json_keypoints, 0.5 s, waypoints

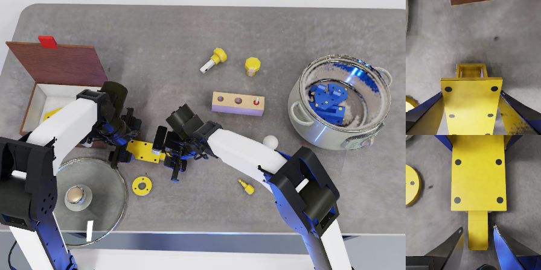R 325 89 19, 8 47 -88, 98 -18 0, 30. L 342 183 27, -4 -26 -97, 98 -17 0, 52. Camera 2 1 882, 41 0 -91, 1 -100 1
{"right": {"points": [314.6, 32.5, 124.6, 300.3, 93.6, 19.3, 349.1, 84.7, 19.2]}, "left": {"points": [346.6, 213.4, 142.7, 376.9, 176.5, 27.0, 306.2, 188.9, 26.7]}}

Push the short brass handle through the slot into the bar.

{"right": {"points": [297.9, -18.1, 173.5, 286.5, 38.9, 65.5, 335.2, 24.9, 64.8]}, "left": {"points": [346.6, 213.4, 142.8, 356.7, 180.0, 27.0, 326.5, 185.4, 26.9]}}
